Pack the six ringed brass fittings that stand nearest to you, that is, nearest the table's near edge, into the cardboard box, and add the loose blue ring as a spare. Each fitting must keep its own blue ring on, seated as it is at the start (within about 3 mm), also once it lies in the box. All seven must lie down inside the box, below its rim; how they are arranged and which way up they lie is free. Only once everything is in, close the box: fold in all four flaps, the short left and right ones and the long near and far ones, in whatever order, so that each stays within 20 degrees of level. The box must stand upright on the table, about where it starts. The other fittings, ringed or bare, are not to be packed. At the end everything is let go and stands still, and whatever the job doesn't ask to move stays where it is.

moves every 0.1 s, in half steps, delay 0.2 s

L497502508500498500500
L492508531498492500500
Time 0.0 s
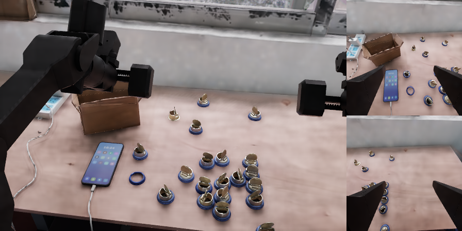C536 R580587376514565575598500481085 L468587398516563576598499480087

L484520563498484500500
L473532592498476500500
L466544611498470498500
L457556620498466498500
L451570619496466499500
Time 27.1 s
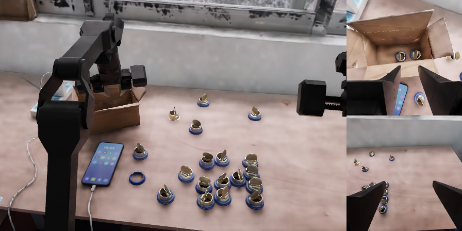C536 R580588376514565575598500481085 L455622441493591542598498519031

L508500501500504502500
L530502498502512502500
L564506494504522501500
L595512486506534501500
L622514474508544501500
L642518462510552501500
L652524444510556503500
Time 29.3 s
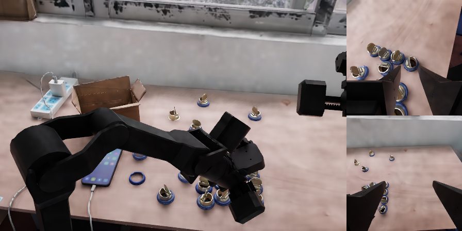C536 R580588376514565575598500481085 L542639370561573531527517405031

hold
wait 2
L506506503500490500500
L513514504498480500500
L515516506498476498492
L515516508500476498492
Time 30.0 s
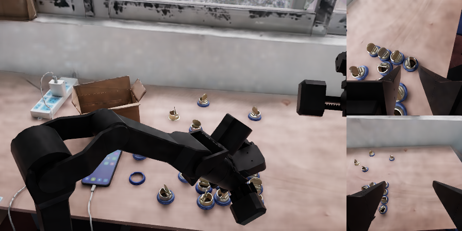C536 R580588376514565575598500481085 L543640370558573535533518407031

L513518508500486500500
L515516508
L515516510
L513518510
L507510507
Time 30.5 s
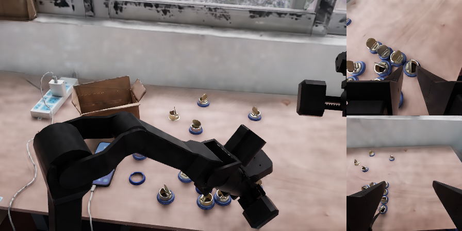C536 R580588376514565575598500481085 L546644372554573541543518411022

L502502502
L502500500500500500478
L502502500500500500478
L500500500500500500492
hold
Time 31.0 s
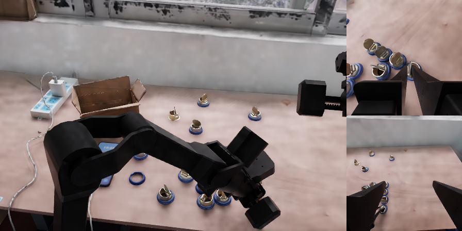C536 R580588376514565575598500481085 L547646373554573541543518411001

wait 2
L498464500
L496428501
L479414513500492500500
L463422525498484500500
L472458520498488500500
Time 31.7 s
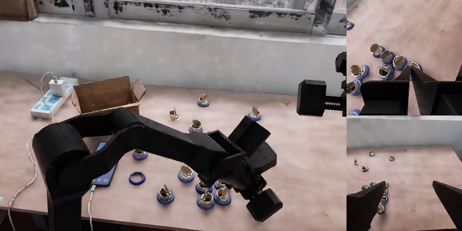C536 R580588376514565575598500481085 L546635373554573541544518412001

L491486507
hold
hold
hold
hold
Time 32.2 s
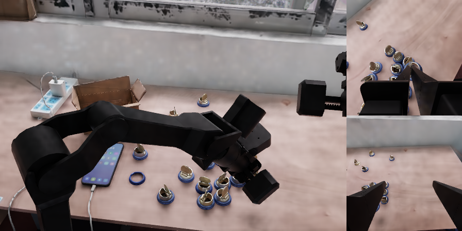C536 R580588376514565575598500481085 L542630376551574544549517414001

L497498508500496500500
L488492534500488500500
L474484568498476500500
L455478603496462501500
L434472629494450503500
L412470644494442503500
L385468654496436501500
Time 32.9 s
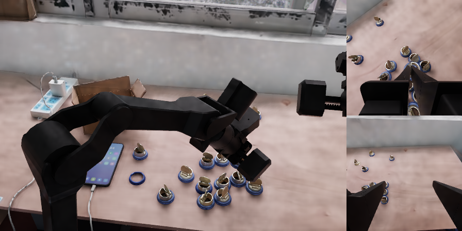C536 R580588376514565575598500481085 L534626394539576553568516428001

L359466655496432501500
L334466648496428501500
L313466633496426501500
L299470613496428501500
L296474589498430500500
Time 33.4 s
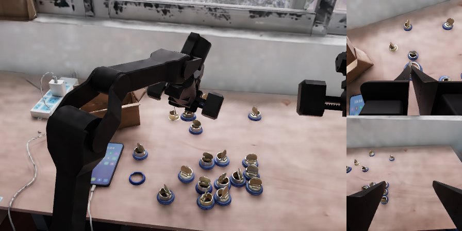C536 R580588376514565575598500481085 L498618431502578562596515478001

L297476566500434502500
L310478543500440502500
L332482524500448502500
L360486510500456500500
L397490501500468500500
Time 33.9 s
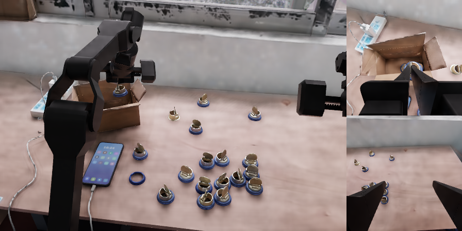C536 R580588376514565575598500481085 L449613447468579552593517532001

L439492498500482500500
L476496499500494500500
hold
hold
hold
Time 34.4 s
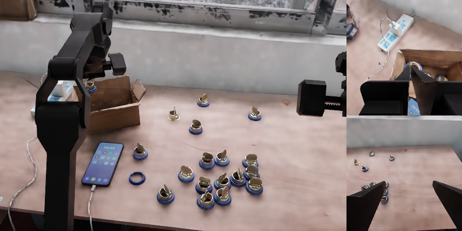C536 R580588376514565575598500481085 L435612447460579547587517546001

hold
L502510500498500500500
L502522500496498499500
L502530502494498497500
L502530502494498497500
L500528500496500497500
L500528500496500497500
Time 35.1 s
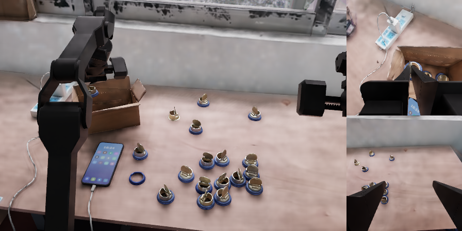C536 R580588376514565575598500481085 L435617447461581544587518545001

L500530500494498497500
L500528500494498497500
L500528500494498497500
L500528502494500497500
L500528502
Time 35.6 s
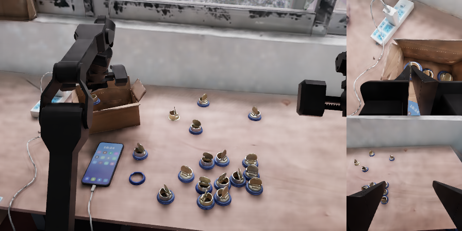C536 R580588376514565575598500481085 L435624447463584539587517545001

L500528500496500499500
L500530500494498497500
L498526500494498497500
L498528502496498497500
L498528502496498497500
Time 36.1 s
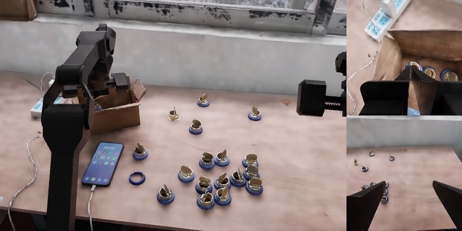C536 R580588376514565575598500481085 L435630446465587535587517545001

L500528500494500497500
L498528500494500497500
L498528502
L498528502496498499500
L500530500494498497500
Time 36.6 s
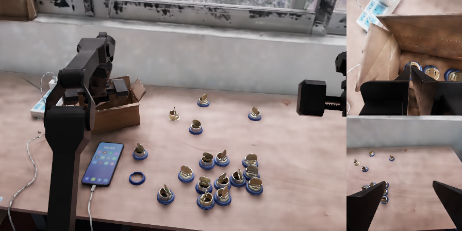C536 R580588376514565575598500481085 L435637447467589531587517545001

L498526500494498497500
L498516500498500498516
L498506500500500500516
L500504500498500500514
L502502500
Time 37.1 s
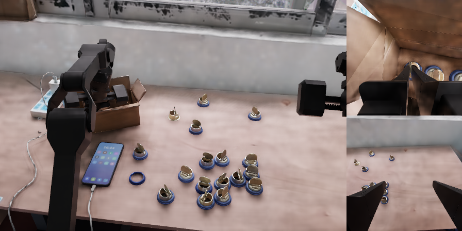C536 R580588376514565575598500481085 L434642447468590528587517546019

hold
hold
hold
L505472493504500499500
L511442489508500501500
L524426479508504499506
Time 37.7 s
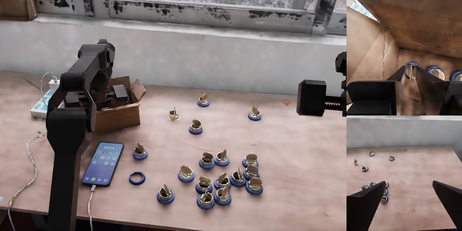C536 R580588376514565575598500481085 L435641446468590528587517545016

L533424472508506497506
L538438465505510493512
L544444462503512494508
L527470476501508496505
L509490493
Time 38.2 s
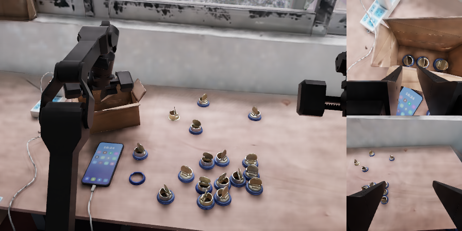C536 R580588376514565575598500481085 L443624440473590535590511541031

hold
hold
hold
hold
hold
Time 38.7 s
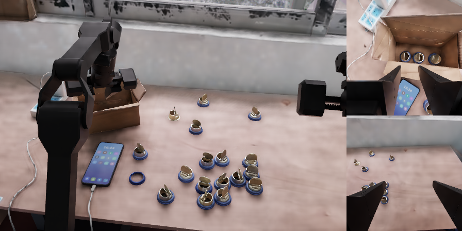C536 R580588376514565575598500481085 L444623439474590535591511540031

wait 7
L506500497500502500500
L532502496500510498500
L565504490501518496500
L598506481501526492500
L621510468501532492500
L639512454503538490500
L651518436502544488500
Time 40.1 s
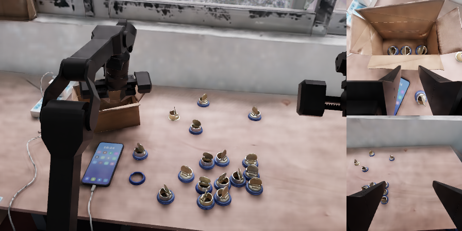C536 R580588376514565575598500481085 L462624435484591539597507525031

L655520418502548486500
L651522400500550486500
L645526385500552488500
L631530372500550488500
L612530367500548486500
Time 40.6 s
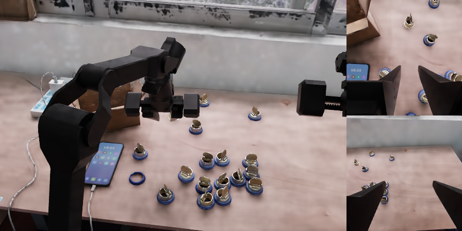C536 R580588376514565575598500481085 L499629413511590542599496484031

L592528367498546486500
L573528374498544488500
L556526386499538490500
L538524404499530492500
L525516428499522494500
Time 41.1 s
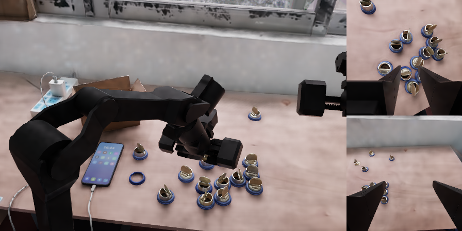C536 R580588376514565575598500481085 L522637379536588531583485446031

L513510458500514498500
L504502483
hold
hold
hold
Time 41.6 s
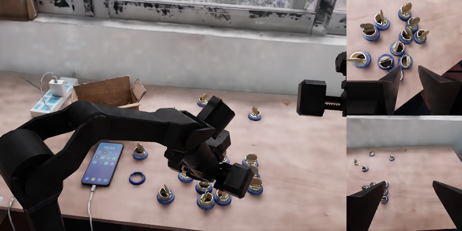C536 R580588376514565575598500481085 L525638372540587528578484439031

hold
L504508501
L509514505
L511520505498502500500
L511520505
L511520505500502500494
L511520507502502500494
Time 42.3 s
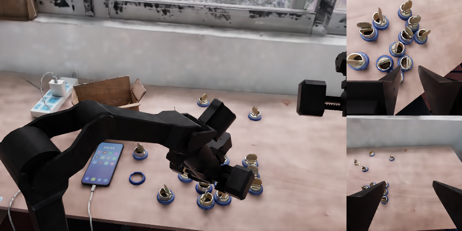C536 R580588376514565575598500481085 L526642373540587527577483439031

L511522507
L511522505500502500500
L506512503
L502504502
L500500500500500500476
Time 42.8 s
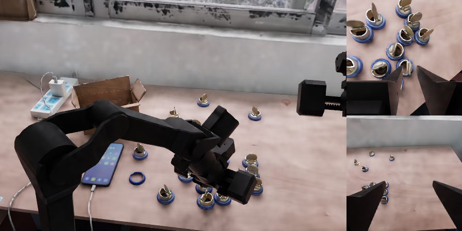C536 R580588376514565575598500481085 L528646374541587527576483438025

L500500500500500500476
L500500500500500500490
hold
hold
hold
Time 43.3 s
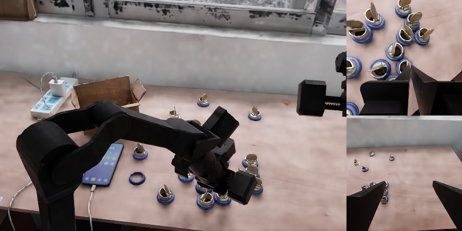C536 R580588376514565575598500481085 L528646374541587527576483437001

L498464500
L496428501
L484414516502492498500
L470424532502484498500
L477456525502488500500
L493484509
L502502500
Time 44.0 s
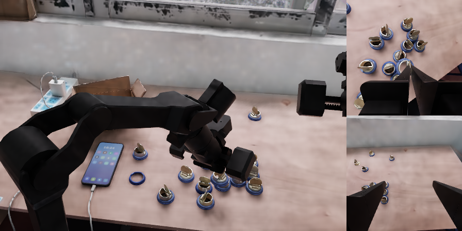C536 R580588376514565575598500481085 L524630378540587530580483443001

L500502500
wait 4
L499498506
L495490527500492500500
L489482556502484498500
L478474583504476498500
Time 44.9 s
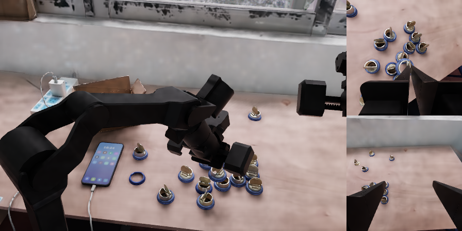C536 R580588376514565575598500481085 L524629380539587531581484443001

L465470607504470499500
L453464623504466499500
L435462635506462497500
L417464642506458497500
L397466642506456499500
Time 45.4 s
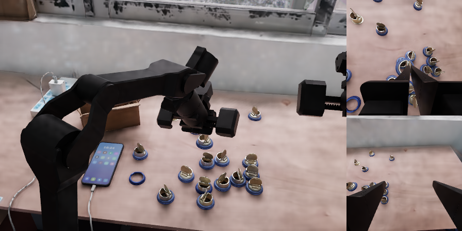C536 R580588376514565575598500481085 L515622407531585543592484466001

L383468638506454499500
L369472628506454499500
L363474612506456497500
L361478596506460499500
L365484578506462499500
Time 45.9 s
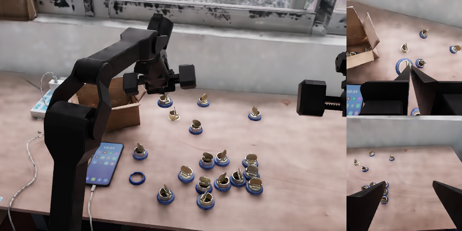C536 R580588376514565575598500481085 L485615440512582556599483503001

L377488560504466499500
L395492544504472499500
L421494530504480499500
L454498518502490500500
L483500506
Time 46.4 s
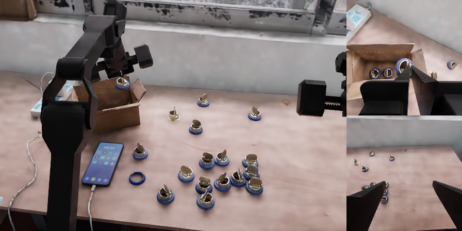C536 R580588376514565575598500481085 L456612454497580560594483528001

hold
hold
hold
hold
L502510502498500500500
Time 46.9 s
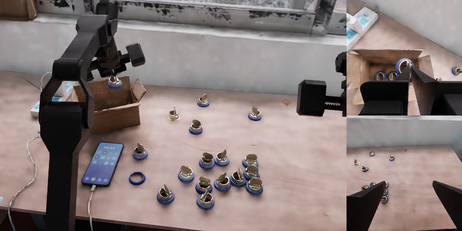C536 R580588376514565575598500481085 L454613455496580560594483530001

L499522504496500499500
L499528504
L501528504494500499500
L501528504494500499500
L498528502494502499500
L498530502494502499500
L501530504
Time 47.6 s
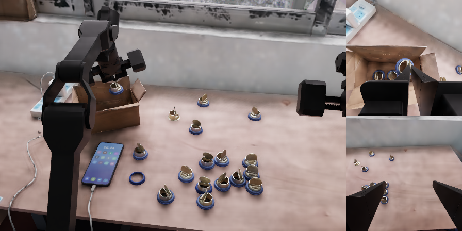C536 R580588376514565575598500481085 L454620456497583556594483530001

L501528504496500499500
L501528504494502499500
L500528502494502499500
L498530502
L498530502496500499500
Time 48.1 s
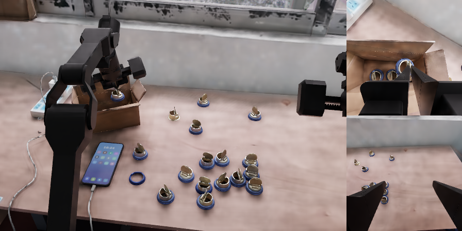C536 R580588376514565575598500481085 L454626456499585552594483530001

L501530504494500499500
L501526504
L499526504496502499500
L500530502
L500528502496502499500
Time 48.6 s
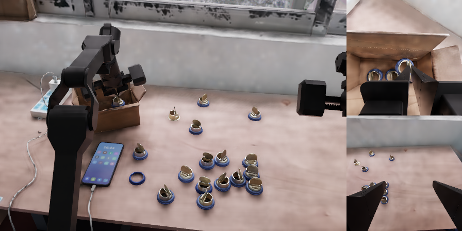C536 R580588376514565575598500481085 L454633457500587549594483530001

L500530502494500499500
L501526504
L501528504496500499500
L501530504
L500518502498502498516
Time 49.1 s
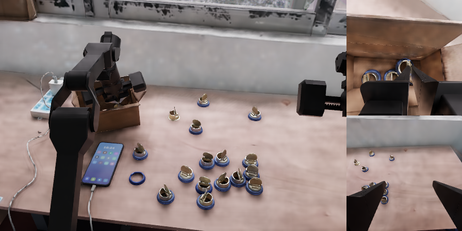C536 R580588376514565575598500481085 L454640458501589546594483530001

L498508500498500500516
L498500500498500500514
hold
hold
hold
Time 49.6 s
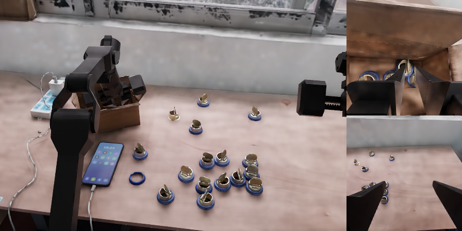C536 R580588376514565575598500481085 L454642458502589545594483530016

hold
L501472492502500500500
L502442482506500499500
L510426468504500501506
L517428461503502506506
L526440454499504508512
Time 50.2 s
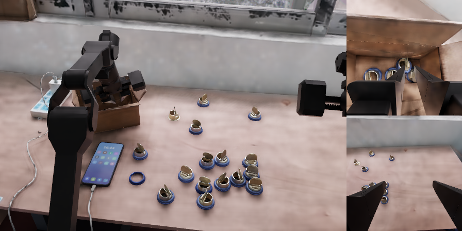C536 R580588376514565575598500481085 L454633455502588547594482529018

L530448450497502508508
L520472469497502504505
L507490489
hold
hold
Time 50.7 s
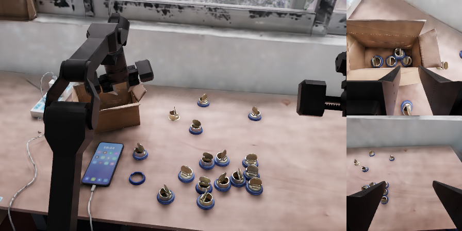C536 R580588376514565575598500481085 L460623447498589546595488527030

hold
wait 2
L510502497
L531502488498504502500
L563502474499512506500
L591502456499518508500
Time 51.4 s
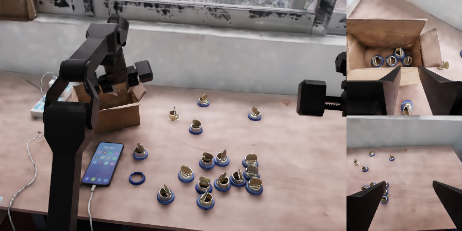C536 R580588376514565575598500481085 L462624446499589545596488526030

L611508437499522508500
L623510418499526510500
L630514399500532512500
L626518381500534512500
L616522366502534512500
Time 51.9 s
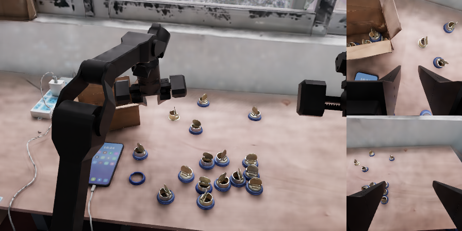C536 R580588376514565575598500481085 L489625429500590544600497505030

L601524358502534514500
L580528355504534514500
L562530355506534513500
L543530363505532511500
L528530375505530511500
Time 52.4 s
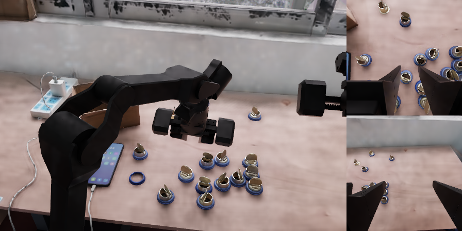C536 R580588376514565575598500481085 L513632393504589546596509475030

L515528393505526509500
L505524415505522505500
L498516440504516503500
L498510466502508502500
L498504486
